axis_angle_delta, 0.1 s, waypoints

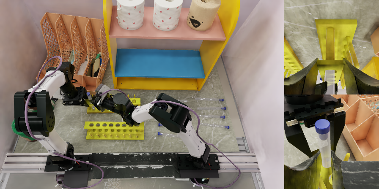R 286 217 114, 42 91 -1, 91 -42 0, 13. L 289 251 79, -1 -13 -99, 100 2 -1, 37. Camera -187 2 942, 52 -4 -85, -2 -100 4

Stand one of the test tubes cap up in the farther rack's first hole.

right position: -0.1 -0.1 -0.4; rotation: -0.87 0.49 0.00 1.2; gripper: 3.8
left position: 0.1 0.1 0.0; rotation: 0.74 0.08 0.67 0.6; gripper: 1.8
